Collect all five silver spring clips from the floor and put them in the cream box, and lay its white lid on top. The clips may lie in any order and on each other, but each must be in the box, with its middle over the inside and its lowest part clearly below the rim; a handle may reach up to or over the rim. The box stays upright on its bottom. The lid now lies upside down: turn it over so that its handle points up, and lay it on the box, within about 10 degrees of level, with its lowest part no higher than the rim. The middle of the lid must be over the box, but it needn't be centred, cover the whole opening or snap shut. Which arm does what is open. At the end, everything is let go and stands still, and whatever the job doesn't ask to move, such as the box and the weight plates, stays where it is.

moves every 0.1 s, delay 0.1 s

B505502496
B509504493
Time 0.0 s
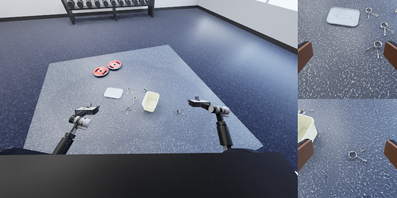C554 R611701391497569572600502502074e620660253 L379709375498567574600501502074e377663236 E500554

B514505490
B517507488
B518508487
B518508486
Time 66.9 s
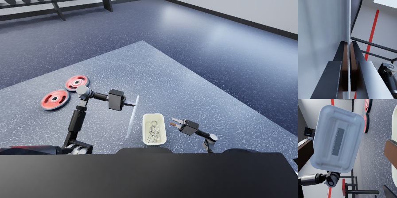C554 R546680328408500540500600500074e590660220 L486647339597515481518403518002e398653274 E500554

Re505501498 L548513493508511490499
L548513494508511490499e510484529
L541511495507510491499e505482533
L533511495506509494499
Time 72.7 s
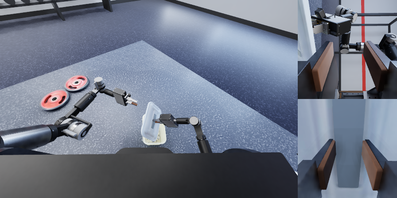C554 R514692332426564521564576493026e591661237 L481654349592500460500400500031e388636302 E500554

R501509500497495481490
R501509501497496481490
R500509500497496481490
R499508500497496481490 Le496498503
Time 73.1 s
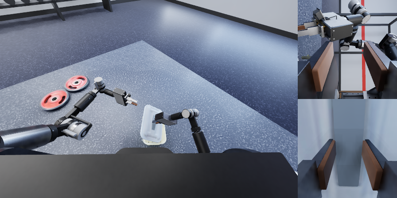C554 R515697331452587512587549495026e587659252 L481654349592500460500400500031e388636302 E500554

R500508500496496481490 Le496497503
R500508501496495481490e489490536
R500508501497495481490e489488535
R501508501497495481490
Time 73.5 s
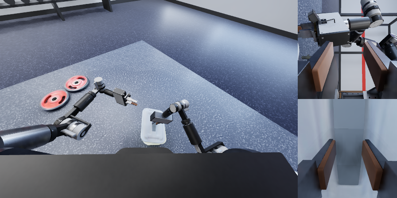C554 R516701331476597504597524499026e581655263 L481654349592500460500400500031e387636302 E500554

R500507500497496481490
R499506500497496482490
R499515501498497490490
R499523501e505500506
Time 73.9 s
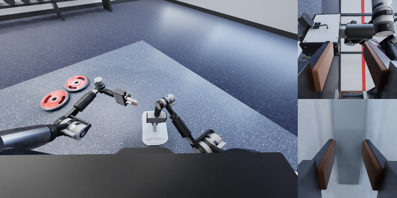C554 R515706331500600500600500504006e575651273 L481654349592500460500400500031e387636302 E500554

R500520499500500499493e509502504
R501515500
R501514500
R500500500
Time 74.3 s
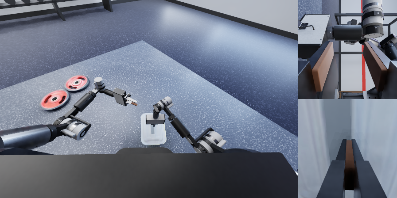C554 R515714331500600500600500504000e576651274 L481654349592500460500400500031e387636302 E500554

R500500500
R500504501
hold
hold
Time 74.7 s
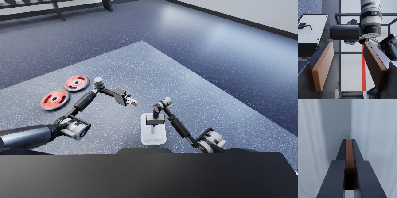C554 R515714331500600500600500504000e576650274 L481654349592500460500400500031e387636302 E500554

hold
R500488502500500500540
R500476504500500500540
R499463508500500500540
R499453510500500500534
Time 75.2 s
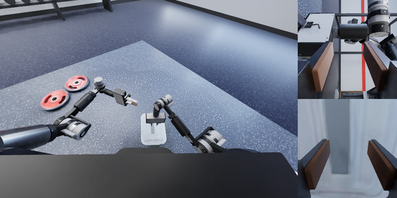C554 R516704332501600499600499504054e575649278 L481654349592500460500400500031e387636302 E500554

R499454510501500501519e500488523
R499458509e501487523
R500470508
R499481505
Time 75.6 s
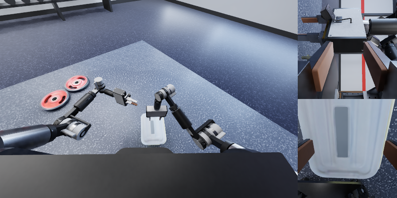C554 R516686335500600499600500504073e574644285 L481654349592500460500400500031e387636302 E500554

R499491502
R499498501
hold
hold
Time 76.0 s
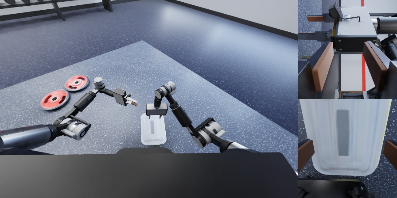C554 R515684336500600500600500504073e574643286 L481654349592500460500400500031e387636302 E500554

hold
hold
hold
hold
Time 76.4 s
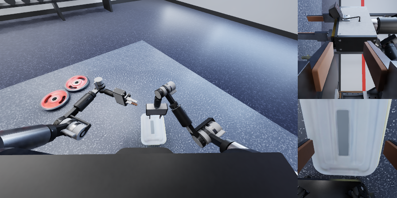C554 R515684336500600500600500504073e574643286 L481654349592500460500400500031e387636302 E500554

hold
hold
hold
hold
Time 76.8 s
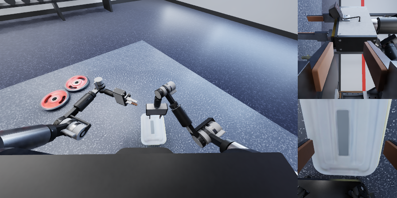C554 R515684336500600500600500504073e574643286 L481654349592500460500400500031e387636302 E500554

hold
hold
hold
hold
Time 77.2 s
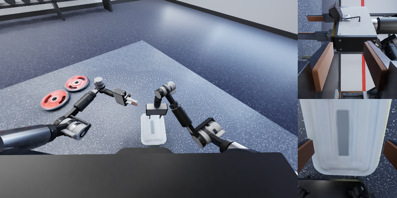C554 R515684336500600500600500504073e574643286 L481654349592500460500400500031e387636302 E500554

done
